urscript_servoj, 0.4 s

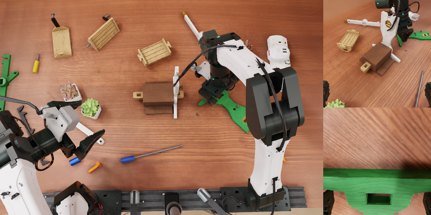R joints 16 125 88 -66 6 -27, 337 -176 17, -19 -16 -97, 68 -73 -1, 86. L joints 34 55 48 -74 65 80, 204 202 236, 56 -71 -41, -79 -62 -1, 91. Camera 27 19 880, 30 0 -95, -3 -100 -1
servoj([0.2837, 2.1756, 1.5316, -1.1563, 0.1129, -0.4695]) # right
rq_move(13) # right
servoj([0.5862, 0.9519, 0.8317, -1.2848, 1.1342, 1.4017]) # left
rq_move(1) # left

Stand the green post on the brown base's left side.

servoj([0.2837, 2.1794, 1.5316, -1.1563, 0.1129, -0.4695]) # right
rq_move(24) # right
